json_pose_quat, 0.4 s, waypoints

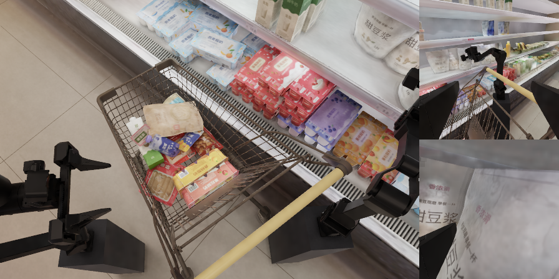R 351 -732 503, 65 -76 2, -75 -64 18, 86. L 29 192 649, 7 -100 -1, -100 -7 -5, 82. Camera -151 3 1206, 44 -3 -90, -6 -100 0
{"right": {"position": [0.351, -0.732, 0.503], "rotation": [0.357, 0.659, -0.233, 0.619], "gripper": 0.086}, "left": {"position": [0.029, 0.192, 0.649], "rotation": [0.464, 0.508, -0.498, 0.528], "gripper": 0.082}}

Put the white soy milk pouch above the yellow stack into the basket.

{"right": {"position": [0.353, -0.736, 0.500], "rotation": [0.305, 0.676, -0.191, 0.643]}, "left": {"position": [0.029, 0.190, 0.648], "rotation": [0.462, 0.512, -0.501, 0.522], "gripper": 0.081}}
